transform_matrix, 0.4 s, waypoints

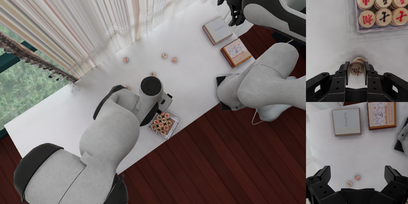R 272 -419 312, 0 1 -100, -99 15 0, 85. L 188 -23 45, 0 1 -100, -35 94 1, 22. Camera 69 54 1061, 10 -8 -99, -56 -83 1
right matrix: -0.149 -0.989 0.001 0.272 -0.989 0.149 0.007 -0.419 -0.007 0.000 -1.000 0.312; gripper: 0.085
left matrix: -0.936 -0.353 -0.002 0.188 -0.353 0.935 0.009 -0.023 -0.002 0.009 -1.000 0.045; gripper: 0.022

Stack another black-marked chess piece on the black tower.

right matrix: -0.152 -0.988 0.000 0.273 -0.988 0.152 0.007 -0.419 -0.007 0.001 -1.000 0.312
left matrix: -0.933 -0.361 -0.004 0.188 -0.361 0.933 0.005 -0.017 0.001 0.006 -1.000 0.041; gripper: 0.000
